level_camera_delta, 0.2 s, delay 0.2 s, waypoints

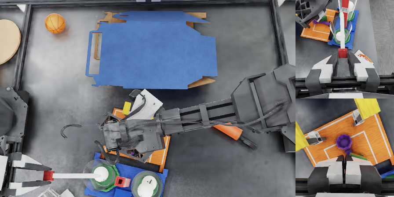R -59 737 121, 11 98 14, 79 0 -62, 0. L -242 612 15, 70 71 0, 0 0 -100, 20. Camera 781, -2 95 30, 100 2 0

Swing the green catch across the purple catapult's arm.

R501500497500498500500 L500500500500500500487
